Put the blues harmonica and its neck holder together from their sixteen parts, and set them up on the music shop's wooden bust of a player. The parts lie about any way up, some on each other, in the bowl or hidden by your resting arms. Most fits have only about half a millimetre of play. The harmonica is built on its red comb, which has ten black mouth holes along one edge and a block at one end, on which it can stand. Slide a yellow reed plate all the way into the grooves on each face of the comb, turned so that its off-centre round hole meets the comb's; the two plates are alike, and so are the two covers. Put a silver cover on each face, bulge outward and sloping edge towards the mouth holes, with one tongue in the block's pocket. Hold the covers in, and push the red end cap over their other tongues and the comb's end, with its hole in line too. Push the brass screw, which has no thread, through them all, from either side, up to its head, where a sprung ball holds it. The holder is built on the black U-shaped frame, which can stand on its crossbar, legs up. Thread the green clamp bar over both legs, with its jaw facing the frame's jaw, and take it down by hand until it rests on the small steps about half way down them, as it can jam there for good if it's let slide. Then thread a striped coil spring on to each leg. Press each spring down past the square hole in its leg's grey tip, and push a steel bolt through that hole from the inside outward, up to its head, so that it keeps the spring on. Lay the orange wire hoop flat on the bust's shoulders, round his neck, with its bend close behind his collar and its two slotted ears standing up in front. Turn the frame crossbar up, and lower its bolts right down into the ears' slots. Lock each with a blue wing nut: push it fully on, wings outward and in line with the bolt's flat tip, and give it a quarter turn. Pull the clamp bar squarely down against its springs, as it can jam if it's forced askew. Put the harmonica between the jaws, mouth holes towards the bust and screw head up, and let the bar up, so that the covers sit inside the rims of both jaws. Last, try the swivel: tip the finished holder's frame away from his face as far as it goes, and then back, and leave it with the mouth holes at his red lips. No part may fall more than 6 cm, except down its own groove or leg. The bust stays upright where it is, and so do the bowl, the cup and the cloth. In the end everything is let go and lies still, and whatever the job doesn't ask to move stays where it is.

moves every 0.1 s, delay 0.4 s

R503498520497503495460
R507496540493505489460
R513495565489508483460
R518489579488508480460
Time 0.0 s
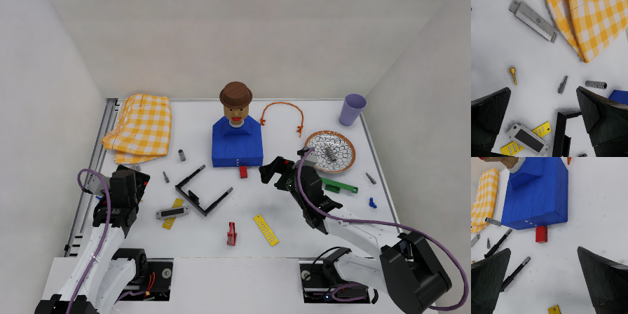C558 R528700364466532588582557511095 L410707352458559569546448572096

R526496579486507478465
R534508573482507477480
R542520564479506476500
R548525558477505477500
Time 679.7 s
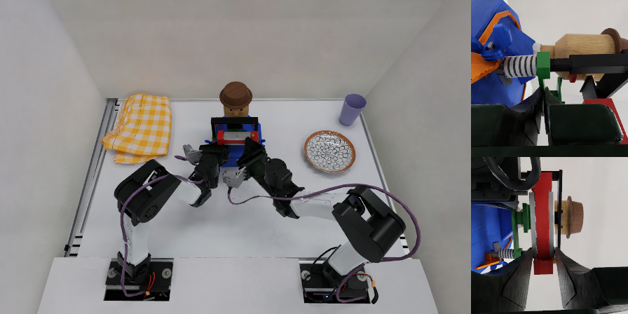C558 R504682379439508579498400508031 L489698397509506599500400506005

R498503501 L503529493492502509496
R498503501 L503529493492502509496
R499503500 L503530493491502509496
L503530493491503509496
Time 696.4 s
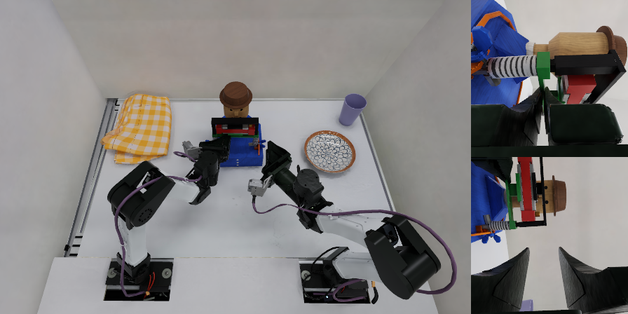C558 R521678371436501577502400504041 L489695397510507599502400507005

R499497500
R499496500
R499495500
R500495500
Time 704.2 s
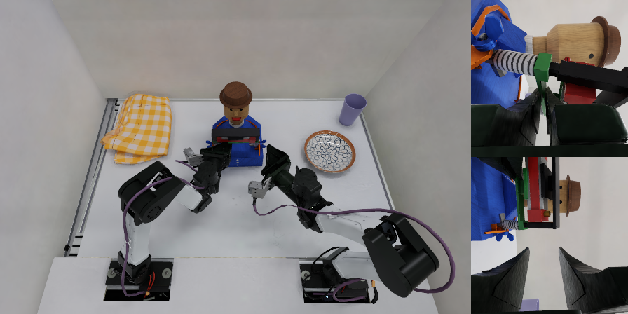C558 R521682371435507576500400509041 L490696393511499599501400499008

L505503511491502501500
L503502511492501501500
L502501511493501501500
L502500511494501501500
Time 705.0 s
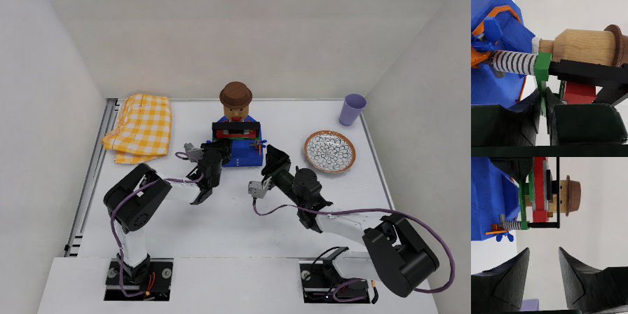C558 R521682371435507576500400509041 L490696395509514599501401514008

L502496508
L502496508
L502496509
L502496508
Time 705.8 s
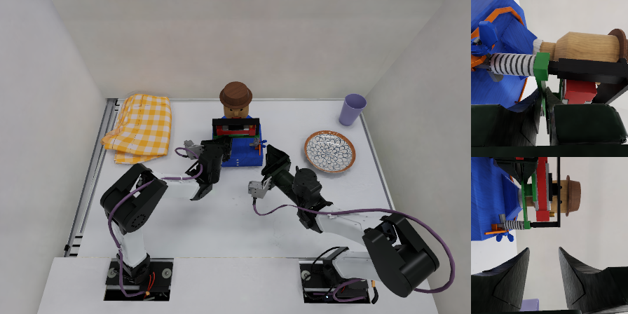C558 R521682371435507576500400509041 L490696397509519598501402519008

L502497501
L501497502
L501498502
L501498502
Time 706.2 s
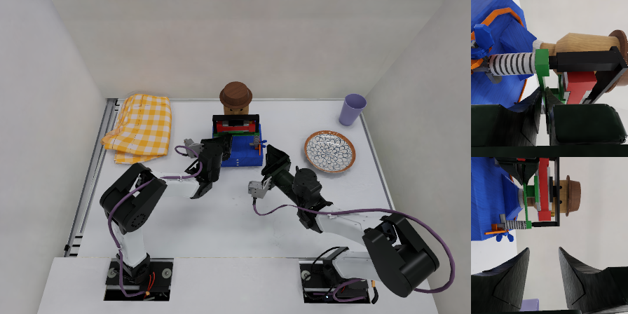C558 R521682371435507576500400509041 L490696398510520598502402520007

L502498501
L501498501
L500498500
hold
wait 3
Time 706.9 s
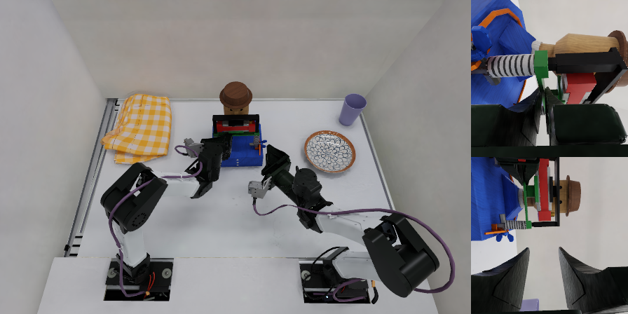C558 R521682371435507576500400509041 L490696399510519598501402519007

L500499500500500500508
L499500500500500500508
L499500500500500500506
L499501500
L500502497
L501502495
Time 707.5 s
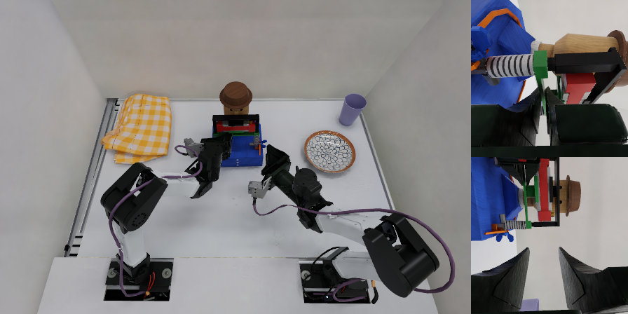C558 R521682371435507576500400509041 L490695399510519598501402519011

L500502492
L500501488
L499501482
L499500477
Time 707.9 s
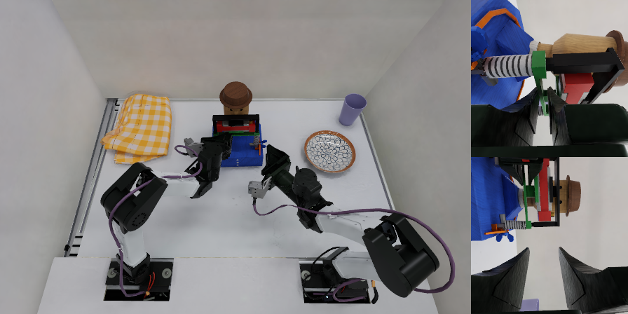C558 R521682371435507576500400509041 L490695399510518598501402518014

L497498467
L496495460
L493494458
L488495463
L485499470498496501500
L484504475497495501500
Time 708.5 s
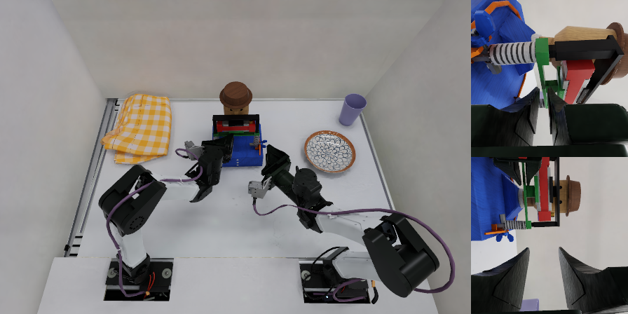C558 R521682371435507576500400509041 L492695394512518598502402518014

L484509482496495502500
L485512484496495503500
L485513484495495503500
L485514483495495504500
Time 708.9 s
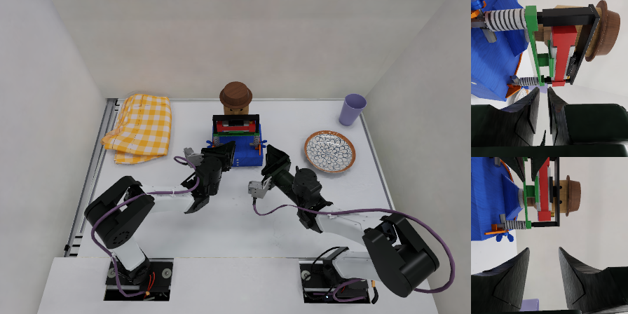C558 R521682371435507576500400509041 L493690384516515598500401515014

L485512483495495503500
L485512484496495503500
L485514484496495503500
L485515486495495504500
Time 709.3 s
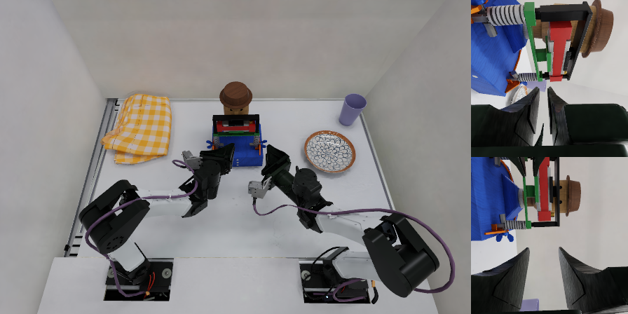C558 R521682371435507576500400509041 L492688380515515598500401515014

L485514489495496504500
L485513492496496503500
L485514493496495504500
L486516493496496504500
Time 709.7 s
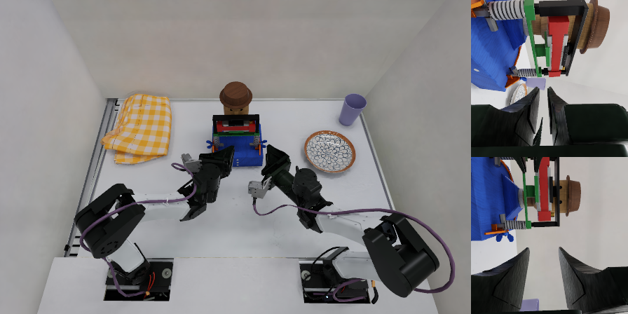C558 R521682371435507576500400509041 L492688377515515598499401515014

L486516493496495504500
L488514494496496503500
L492508496497497502500
L496503499
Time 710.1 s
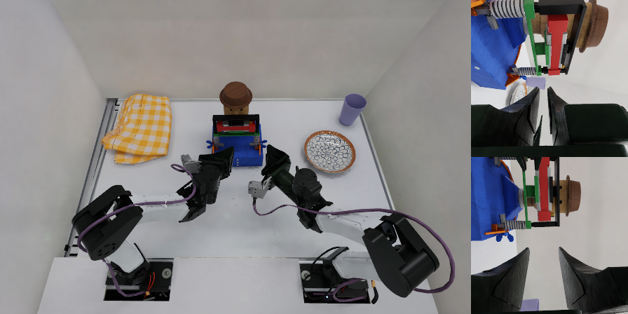C558 R521682371435507576500400509041 L492687377515515598499401515014

L499501499
hold
hold
hold
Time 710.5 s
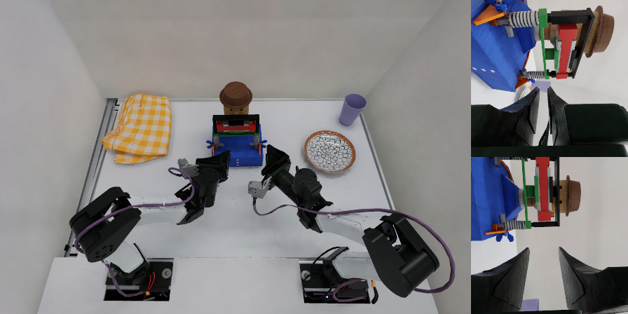C558 R521682371435507576500400509041 L489691375511518598501402518014

hold
hold
hold
hold
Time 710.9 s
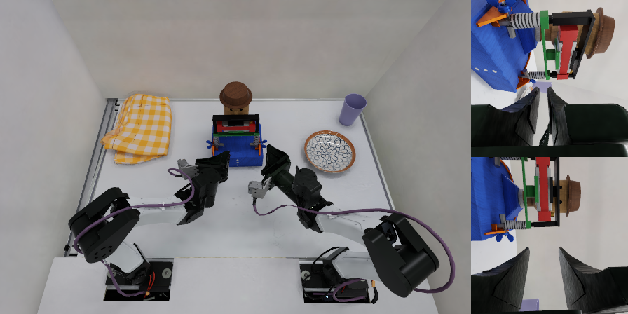C558 R521682371435507576500400509041 L488691375510519598502402519014

hold
hold
hold
hold
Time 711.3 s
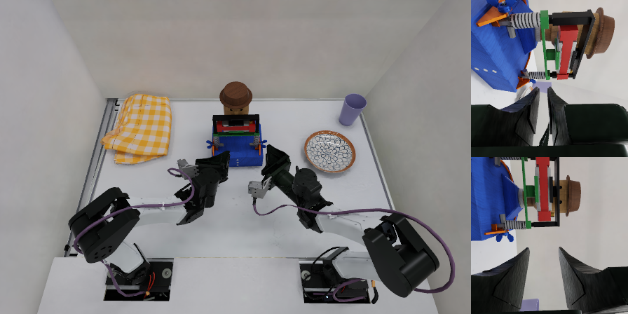C558 R521682371435507576500400509041 L488691375510519598502402519014

hold
hold
hold
hold
